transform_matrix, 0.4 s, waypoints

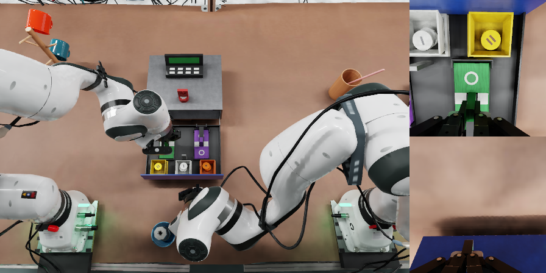R 72 55 71, 55 -1 -84, 1 100 0, 0. L 249 179 76, 5 2 -100, 0 100 2, 13. Camera -99 22 1033, 36 1 -93, 0 -100 -1
right matrix: -0.836 0.008 0.549 0.072 0.004 1.000 -0.008 0.055 -0.549 -0.004 -0.836 0.071; gripper: 0.000
left matrix: -0.999 0.000 0.050 0.249 0.001 1.000 0.022 0.179 -0.050 0.022 -0.998 0.076; gripper: 0.013

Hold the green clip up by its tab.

right matrix: -0.833 0.005 0.553 0.071 0.003 1.000 -0.004 0.061 -0.553 -0.002 -0.833 0.064
left matrix: -0.996 0.005 0.087 0.251 0.005 1.000 -0.002 0.181 -0.087 -0.001 -0.996 0.078; gripper: 0.000
